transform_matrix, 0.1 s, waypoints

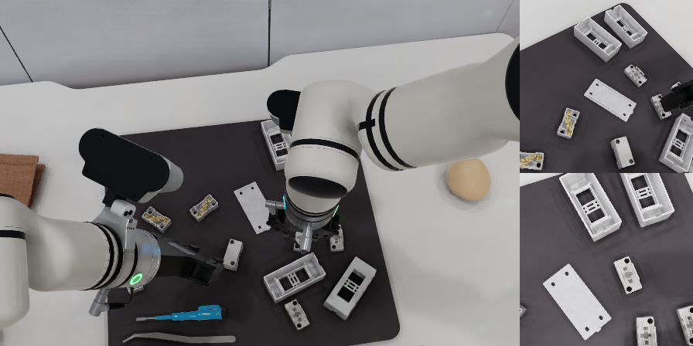R 367 -58 65, 15 -4 -99, -28 -96 0, 33. L 322 74 128, 23 -39 -89, -62 -77 18, 30. Camera 92 34 789, 45 -6 -89, -13 -99 0
right matrix: 0.949 -0.280 0.146 0.367 -0.276 -0.960 -0.042 -0.058 0.152 -0.001 -0.988 0.065; gripper: 0.033
left matrix: 0.752 -0.618 0.230 0.322 -0.508 -0.766 -0.394 0.074 0.419 0.180 -0.890 0.128; gripper: 0.030

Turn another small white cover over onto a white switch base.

right matrix: 0.948 -0.287 0.137 0.374 -0.285 -0.958 -0.041 -0.061 0.143 0.000 -0.990 0.041; gripper: 0.032
left matrix: 0.713 -0.661 0.234 0.316 -0.549 -0.734 -0.399 0.082 0.435 0.156 -0.887 0.142; gripper: 0.031
